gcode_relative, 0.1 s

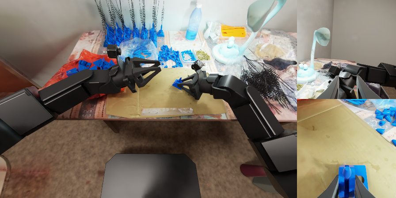R 534 -117 30, 47 70 -53, 83 -55 0, 19. L 477 1 186, 7 -93 35, -100 -4 7, 23. Base. Camera 220 26 445, 50 -1 -87, 1 -100 1

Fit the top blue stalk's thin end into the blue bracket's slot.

T1 G91 G1 X0.0 Y0.0 Z0.0 A0.0 B0.0 C0.0 S45.2
T2 G91 G1 X0.0 Y0.0 Z0.0 A0.0 B0.0 C0.0 S24.1
